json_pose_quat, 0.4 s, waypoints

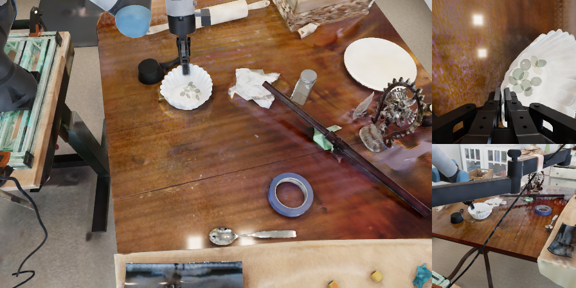R 530 24 47, 0 -45 -89, 0 -89 45, 3. Camera 581 -595 738, 3 46 -89, 100 -6 0
{"arm": {"position": [0.530, 0.024, 0.047], "rotation": [0.231, 0.973, 0.002, -0.002], "gripper": 0.003}}

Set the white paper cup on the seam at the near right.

{"arm": {"position": [0.530, 0.024, 0.071], "rotation": [0.231, 0.973, 0.002, -0.001], "gripper": 0.000}}
